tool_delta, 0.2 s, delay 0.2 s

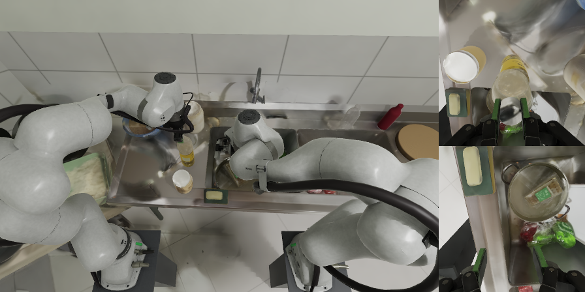R 79 939 475, 0 100 0, 9 0 100, 66. L -186 895 599, -1 100 -1, -5 1 100, 30. Camera 1129, -2 85 53, 100 2 0

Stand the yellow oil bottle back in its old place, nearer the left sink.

R500500500 L499499499500499500540
